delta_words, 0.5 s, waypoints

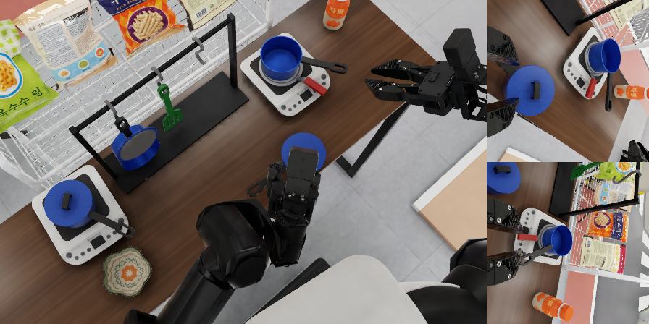R 258 835 456, -67 57 47, 58 1 81, 24. L 106 924 296, 14 70 70, 98 0 -20, 46. Camera 1040, 0 95 32, 100 0 0

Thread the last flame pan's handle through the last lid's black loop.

R right 1 up 1 away 1 tipaway 0 open 1 L right 20 down 6 away 16 cw 1 close 1
